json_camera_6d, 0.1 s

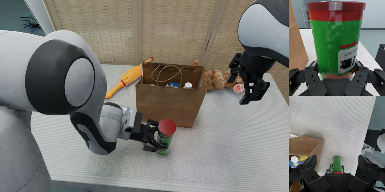R 289 -15 538, -4 65 76, 9 75 -65, 85. L 91 184 739, 95 27 14, -12 76 -64, 65. Camera 789, 3 -63 -78
{"right": {"position": [0.289, -0.015, 0.538], "rotation": [0.995, -0.047, 0.087, 0.092, 0.755, -0.649], "gripper": 0.085}, "left": {"position": [0.091, 0.184, 0.739], "rotation": [0.279, -0.590, -0.758, -0.118, 0.762, -0.637], "gripper": 0.065}}

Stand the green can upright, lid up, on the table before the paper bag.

{"right": {"position": [0.289, -0.015, 0.538], "rotation": [0.995, -0.047, 0.087, 0.092, 0.755, -0.649], "gripper": 0.085}, "left": {"position": [0.092, 0.185, 0.739], "rotation": [0.287, -0.588, -0.756, -0.118, 0.762, -0.637], "gripper": 0.085}}
